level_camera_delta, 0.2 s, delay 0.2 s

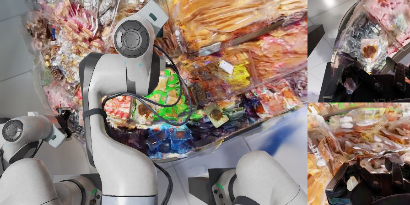R -43 667 442, 0 81 59, -100 1 -1, 65. L -366 1038 209, 22 94 26, -4 -26 96, 78. Camera 1852, 0 96 28, 100 0 0

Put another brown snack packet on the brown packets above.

R500501499499500500499 L500500500500500500499
